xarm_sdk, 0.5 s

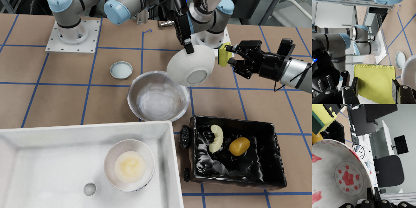R 439 146 375, 87 33 -38, 44 -14 89, 6. L 403 282 326, -56 -79 -25, 10 23 -97, 47. Camera 870 18 798, -50 6 -86, 1 100 6
right.set_servo_cartesian([439.4, 146.1, 374.7, 113.2, -15.6, 104.0])
right.set_gripper_position(59)
left.set_servo_cartesian([402.5, 282.3, 325.9, -104.5, -2.8, 145.2])
left.set_gripper_position(455)

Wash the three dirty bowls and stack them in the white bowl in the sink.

right.set_servo_cartesian([432.6, 147.6, 376.1, 108.8, -13.0, 107.5])
right.set_gripper_position(0)
left.set_servo_cartesian([404.0, 280.9, 319.4, -100.8, -4.0, 147.0])
left.set_gripper_position(69)
